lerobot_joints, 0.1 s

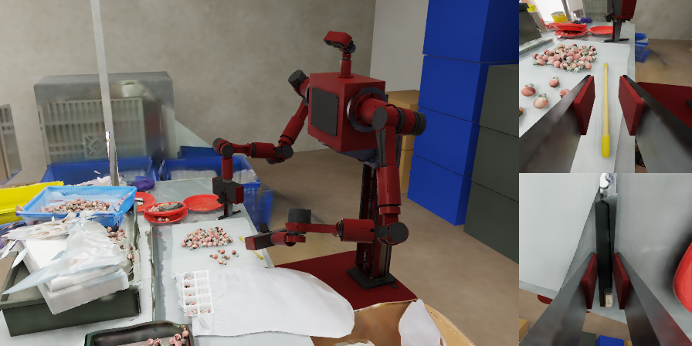R joints 138 -118 -78 -55 -29 101 -16, 490 -89 16, 1 -1 -100, 39 -92 1, 17. L joints -102 -61 113 -93 -92 64 74, 486 273 70, 13 -90 -42, -99 -14 0, 24. Camera 989 1676 868, -32 -88 -34, -94 34 0
{"right_j1.pos": 137.5, "right_j2.pos": -118.1, "right_j3.pos": -78.1, "right_j4.pos": -55.3, "right_j5.pos": -28.9, "right_j6.pos": 101.2, "right_j7.pos": -16.4, "right_grip.pos": 19, "left_j1.pos": -101.7, "left_j2.pos": -61.0, "left_j3.pos": 113.4, "left_j4.pos": -93.0, "left_j5.pos": -92.1, "left_j6.pos": 64.1, "left_j7.pos": 74.2, "left_grip.pos": 26}

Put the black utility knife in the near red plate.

{"right_j1.pos": 137.9, "right_j2.pos": -118.3, "right_j3.pos": -78.1, "right_j4.pos": -56.1, "right_j5.pos": -29.0, "right_j6.pos": 102.3, "right_j7.pos": -16.6, "right_grip.pos": 7, "left_j1.pos": -101.7, "left_j2.pos": -61.0, "left_j3.pos": 113.4, "left_j4.pos": -93.0, "left_j5.pos": -92.1, "left_j6.pos": 64.1, "left_j7.pos": 74.2, "left_grip.pos": 25}
